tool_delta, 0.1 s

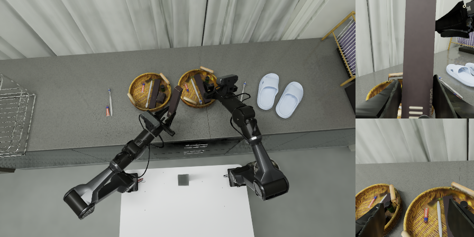R 119 725 417, -45 34 82, 88 29 37, 59. L -54 760 302, 66 1 75, 75 0 -66, 27. Camera 1017, -3 94 33, 100 3 0

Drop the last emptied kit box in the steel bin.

R488408473528487493501 L500500500500500500498
